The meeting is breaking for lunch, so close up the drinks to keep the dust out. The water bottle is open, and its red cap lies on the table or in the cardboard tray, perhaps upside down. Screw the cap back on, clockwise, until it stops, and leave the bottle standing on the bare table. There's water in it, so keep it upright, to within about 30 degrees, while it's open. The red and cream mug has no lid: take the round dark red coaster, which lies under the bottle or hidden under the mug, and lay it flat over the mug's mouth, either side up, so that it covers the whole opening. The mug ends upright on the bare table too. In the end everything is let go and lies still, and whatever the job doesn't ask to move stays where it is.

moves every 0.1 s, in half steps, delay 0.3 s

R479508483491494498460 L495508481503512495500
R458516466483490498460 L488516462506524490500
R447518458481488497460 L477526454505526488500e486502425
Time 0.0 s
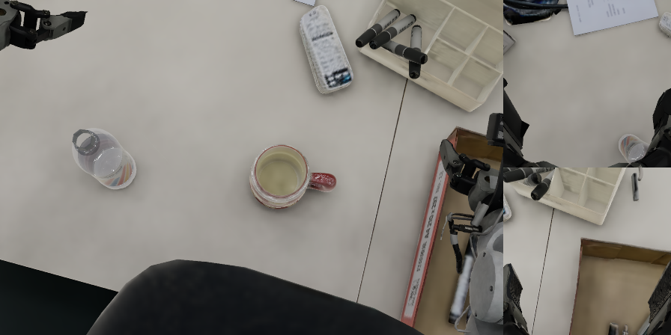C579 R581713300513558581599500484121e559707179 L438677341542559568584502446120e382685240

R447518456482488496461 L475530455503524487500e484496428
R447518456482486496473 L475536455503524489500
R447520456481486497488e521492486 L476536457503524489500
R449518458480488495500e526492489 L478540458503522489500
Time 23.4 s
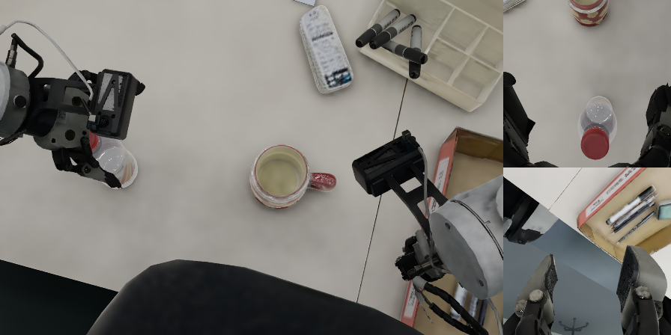C579 R549686261500600501588499547059e601598209 L464696298565576495482510402109e373603258

L562528493505512526500
L561532494504510524500
L561534494504510524500
L559538494504510524500
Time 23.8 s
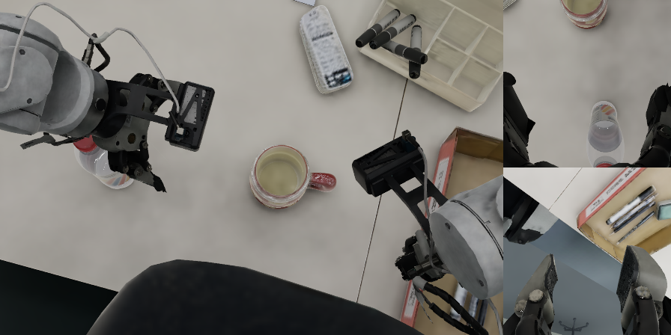C579 R549686261500600501588499547059e601598209 L477699297551586494474509404109e392593271

L559538494504510524500e603508536
L559538494504510522500e599516529
L561538496506508521500
L561538496506508521500
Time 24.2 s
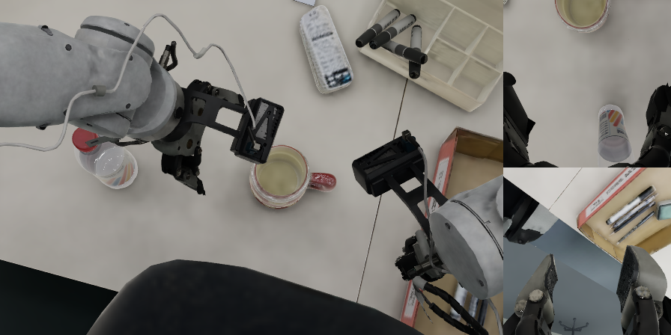C579 R549686261500600501588499547059e601598209 L489705297535593495467507406109e414590280

L561538494504510522500
L536524494502506514500
L526526495501506512500
L524532498502506516500
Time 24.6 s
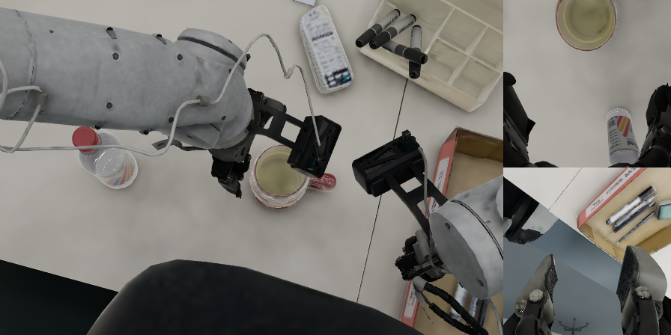C579 R549686261500600501588499547059e601598209 L500713296520598497461505408109e434593284

L529534494502506514500
L517522495500504508500
L507520496500502506500
L503522497502502508500
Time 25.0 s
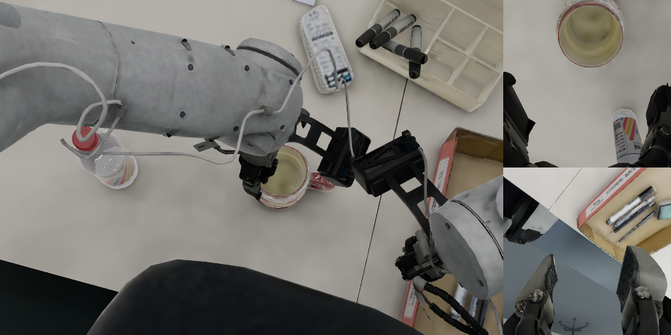C579 R549686261500600501588499547059e601598209 L506718296510600498457503410109e447597284

L501524496502504508500
L501520496500502506500e512520505
L501516498500502506500
L503514495
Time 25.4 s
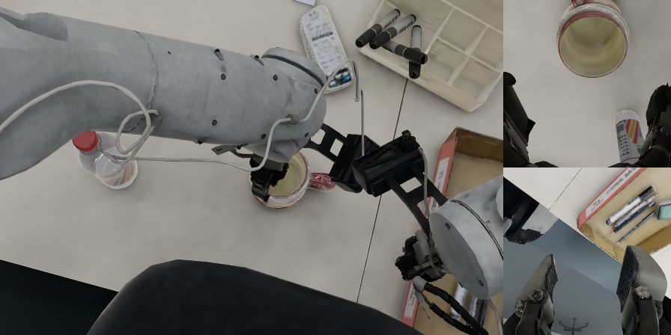C579 R549686261500600501588499547059e601598209 L508722296504600500455502411109e453601284

L503514495501502504500
L503516495
L501514496499502504500
L499508498
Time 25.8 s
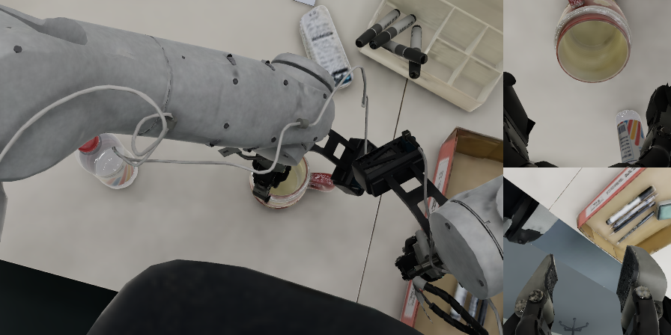C579 R549686261500600501588499547059e601598209 L508725296501600500455501411109e455604284

L499504498
L499502496
L498502494
L498502494
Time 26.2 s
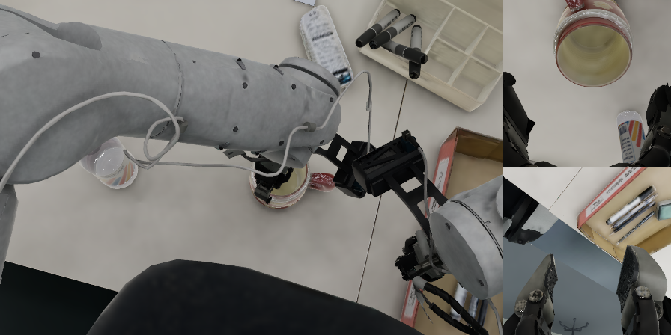C579 R549686261500600501588499547059e601598209 L509726296500600500454500411109e456605284

L499502496
L499502496
hold
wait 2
L501520498
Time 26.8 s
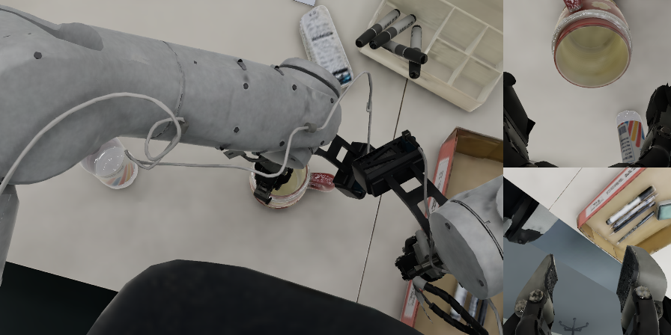C579 R549686261500600501588499547059e601598209 L509727296499600500454500411109e457606284

L503536495
L503540495
L502522499
L502516499
L504518501
L502520499
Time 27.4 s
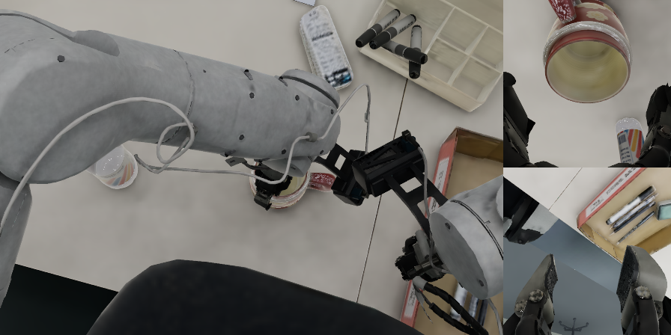C579 R549686261500600501588499547059e601598209 L509733295499600500454499411109e459609285

L502516501
L503512503e494518508
L503512503e494518508
L502512501
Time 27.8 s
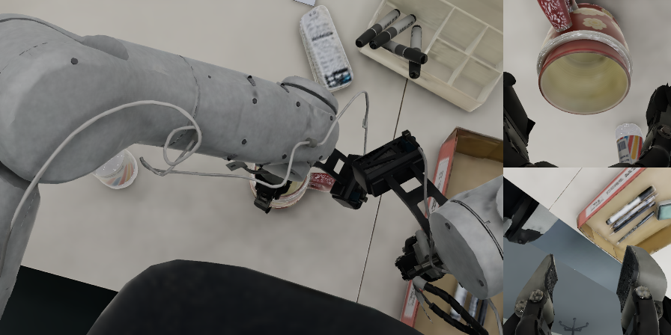C579 R549686261500600501588499547059e601598209 L509736294499600500454499411109e459612285

L503510503
L503508503
L503504503502500499460
L503500503502500499460
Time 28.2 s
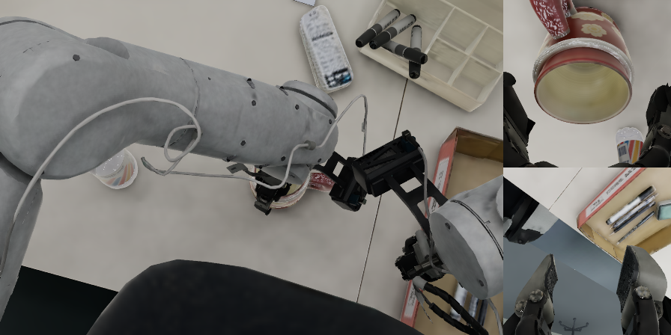C579 R549686261500600501588499547059e601598209 L509739294499600500454499411109e459615286

L503498503501500498473
L501500502499500498484
L501500502500498500484
L501500502500498500484
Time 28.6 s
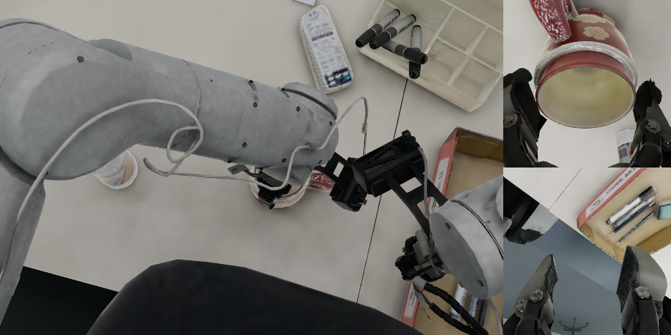C579 R549686261500600501588499547059e601598209 L509739294499600500454500411087e460615286

hold
hold
hold
hold
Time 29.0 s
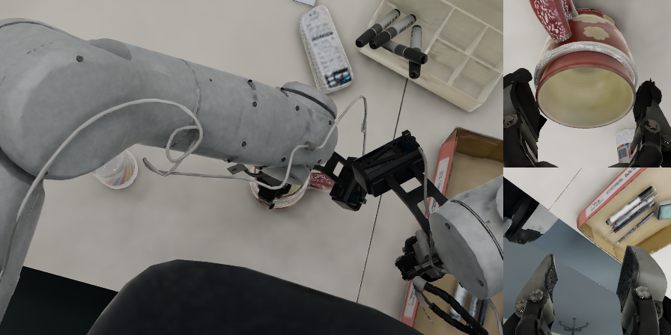C579 R549686261500600501588499547059e601598209 L509739294499600500454500411087e459615286

L502486506
L501472510
L501476535
L503490555
L502498570
L502500568
L504502567
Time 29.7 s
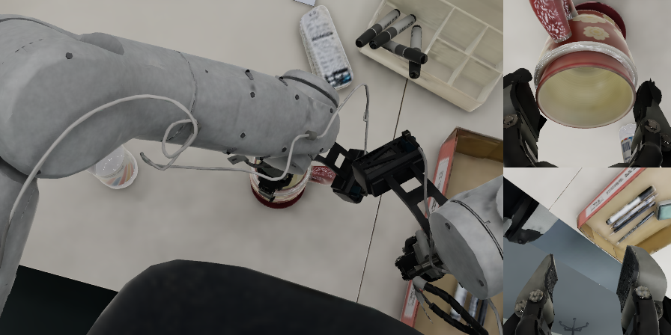C579 R549686261500600501588499547059e601598209 L509736298499600500454499411087e458614287

L504502567
L503502565
L504500559
L504500538
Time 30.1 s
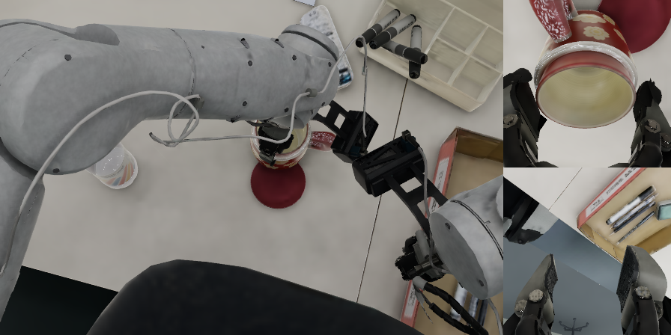C579 R549686261500600501588499547059e601598209 L510737313499600500454499411087e458619288

L505500532
L503502528
L502500531
L502500524
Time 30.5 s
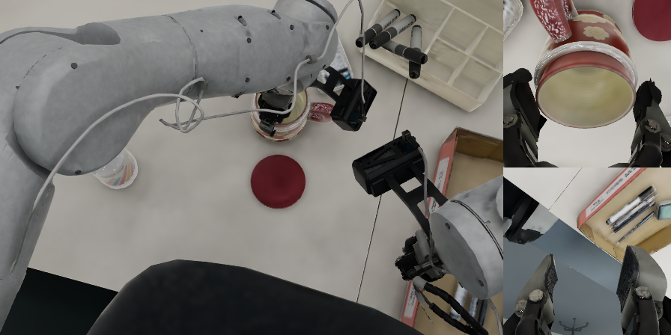C579 R549686261500600501588499547059e601598209 L510737322499600500454500411087e459624288

L503498518
L503498510
L502504506
L503508503
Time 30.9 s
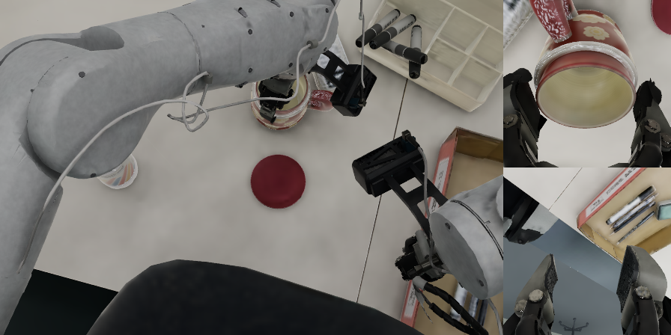C579 R549686261500600501588499547059e601598209 L510737327499600500454500411087e460627288

L501510504e515506494
L504510505e514506492
L500508508
L500502506
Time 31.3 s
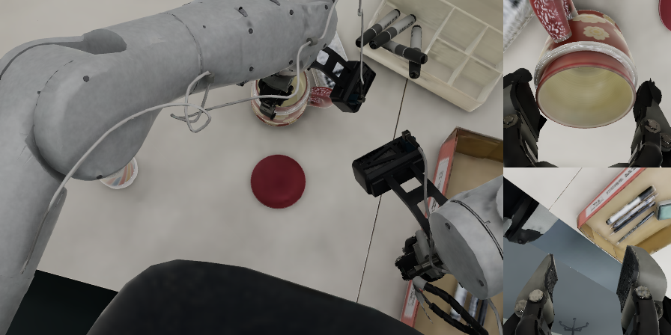C579 R549686261500600501588499547059e601598209 L510738328499600500455500411087e461629288

hold
hold
hold
L502498499500502500518
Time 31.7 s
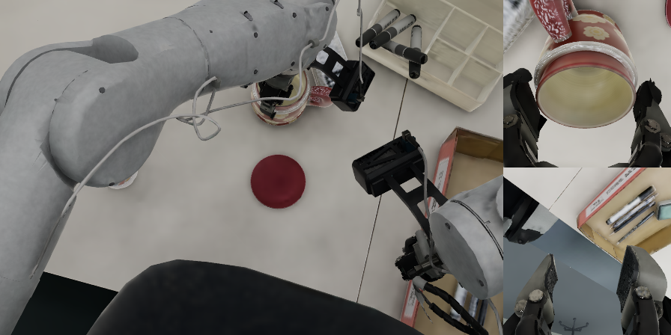C579 R549686261500600501588499547059e601598209 L510740329499600500454500411087e462631287

L502498499500500500518
L502498499500500500514
hold
hold
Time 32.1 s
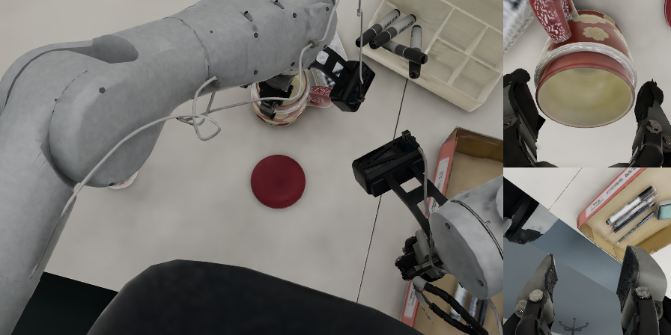C579 R549686261500600501588499547059e601598209 L510740329499600500454500411095e462631287

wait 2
L500458492
L498418486
L498410469
L496428447
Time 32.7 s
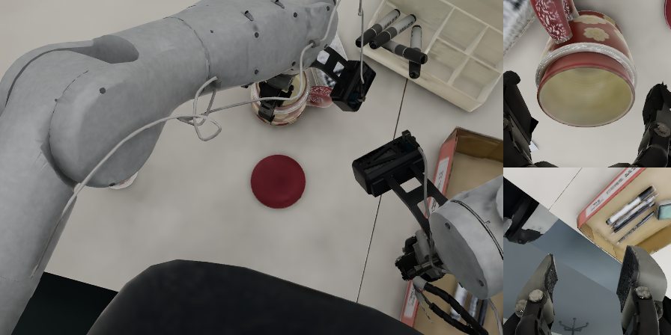C579 R549686261500600501588499547059e601598209 L510739328499600500454499411103e462628287

L496456433
L495474437
L493500438
L494514439e488488501
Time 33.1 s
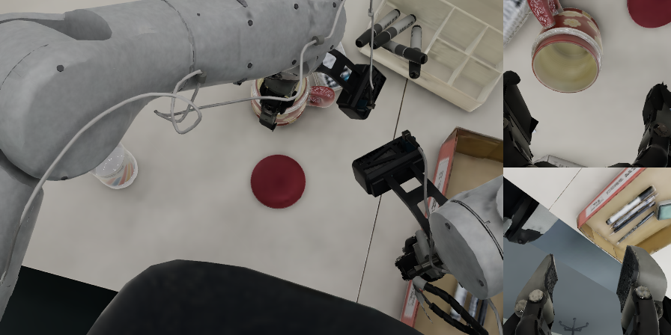C579 R549686261500600501588499547059e601598209 L511724320499600500454500411103e459613286

L493532444e493506506
L497542449
L495552452
L497554451
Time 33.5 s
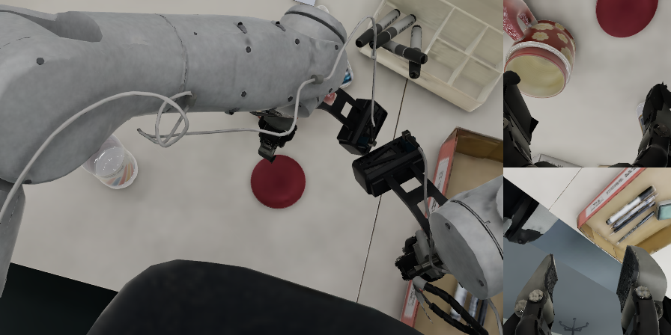C579 R549686261500600501588499547059e601598209 L510724309499600501454501411103e458607285

L494556456
L495558460
L496558470
L496552476e503542510
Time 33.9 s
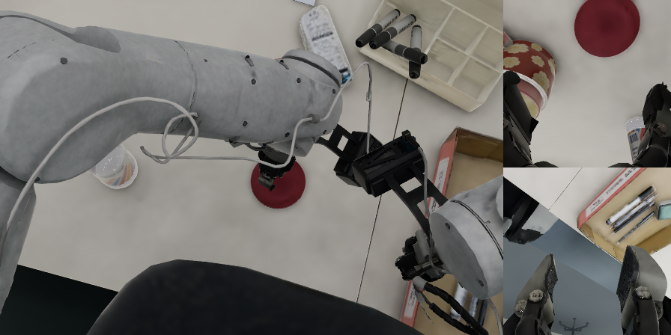C579 R549686261500600501588499547059e601598209 L510733300499600501454501411103e459611285

L498542486e498538509
L499524490
L499520496
L500522500
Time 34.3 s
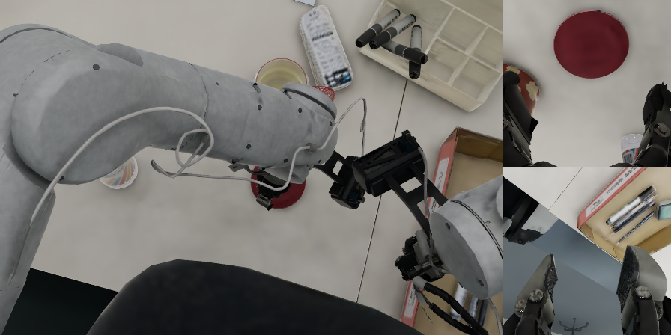C579 R549686261500600501588499547059e601598209 L509744295499600501453500412103e461618286

L499522498
L499518498
L499516498
L499516498
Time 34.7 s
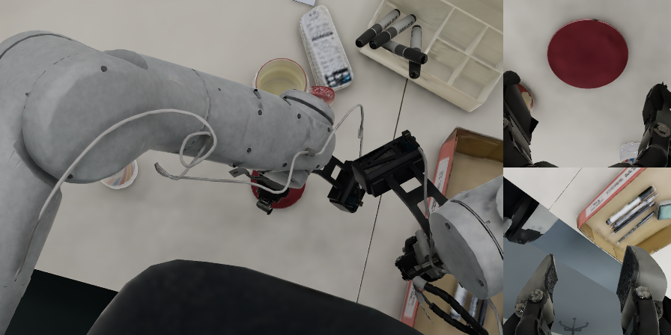C579 R549686261500600501588499547059e601598209 L509748294499600500454500411103e462622287

L499516498
L499514498
L499510498
L499506498
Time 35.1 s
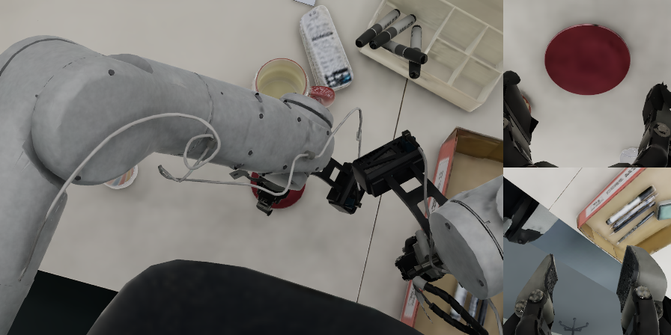C579 R549686261500600501588499547059e601598209 L509750294499600500454500411103e462624287

L499504498
hold
hold
hold
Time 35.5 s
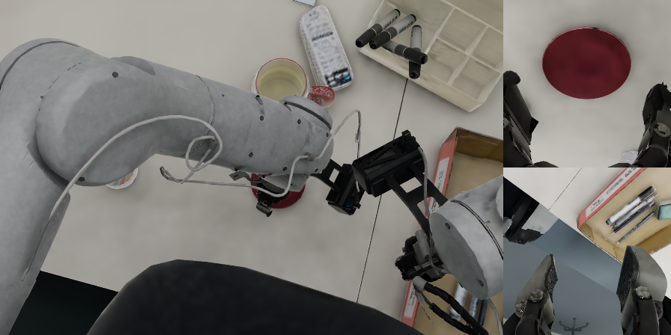C579 R549686261500600501588499547059e601598209 L509752294499600500454500411103e463626287

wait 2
L500510500
L498518501
L498520501
L499516502
L501512502
L500512500
L499512498
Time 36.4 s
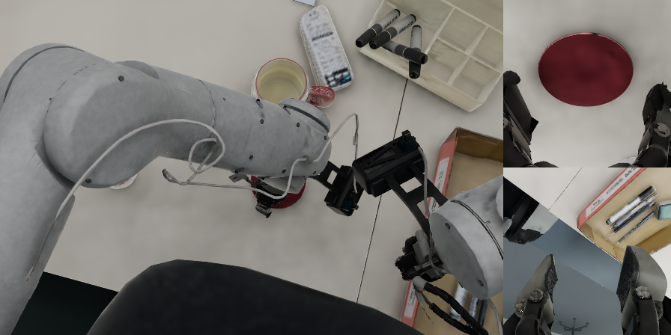C579 R549686261500600501588499547059e601598209 L509755294499600500454500411103e463628287

L498512501
L499508502500500500468
L500502500500500500468
L499500498500500500480e507494496
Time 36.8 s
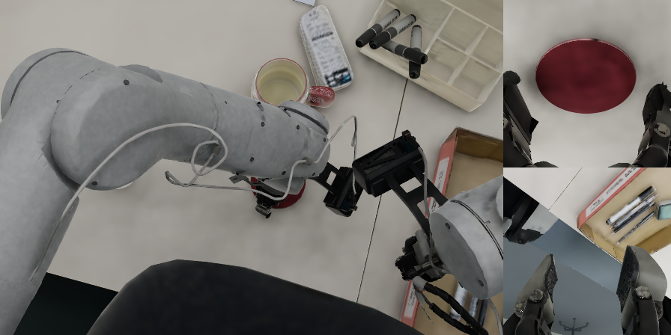C579 R549686261500600501588499547059e601598209 L509758294499600500454500411103e464630286

L499500498500500500489
L498500499500500500489
L498500499500500500489
hold
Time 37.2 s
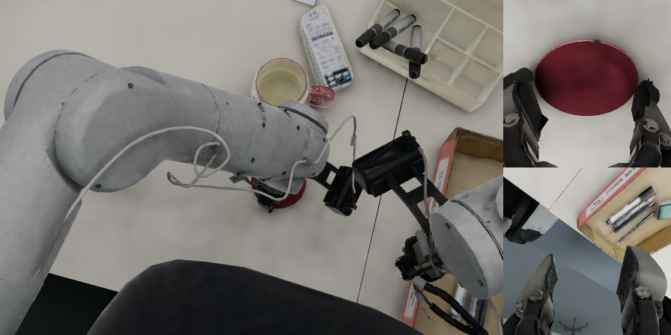C579 R549686261500600501588499547059e601598209 L509758294499600500454500411084e464630286

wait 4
L500454500
L500410500
L506384515
L505384519
